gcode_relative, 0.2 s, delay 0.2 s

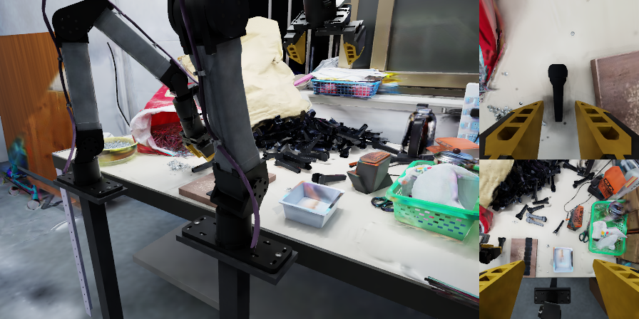R 274 -270 326, 49 0 -87, 1 -100 1, 93. L 280 79 45, 33 -8 -94, -22 -97 0, 39. Camera -377 -501 337, 78 53 -33, 57 -82 0

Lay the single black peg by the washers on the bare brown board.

T2 G91 G1 X-2.3 Y2.4 Z-9.7 A0.5 B0.8 C0.0 S39.0
